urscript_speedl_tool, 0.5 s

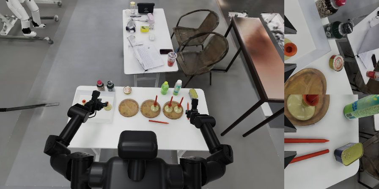R 420 1255 653, 13 77 63, 99 -7 -13, 35. L -286 1203 708, 35 64 68, 89 0 -46, 54. Camera 1338, 2 84 55, 100 -2 0

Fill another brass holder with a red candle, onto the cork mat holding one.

speedl(in_tool([0.007, -0.006, 0.117, -0.01, 0.01, -0.01]), a=5) # right
rq_move(197) # right
speedl(in_tool([-0.020, 0.002, 0.072, 0.00, -0.01, 0.00]), a=5) # left
rq_move(142) # left
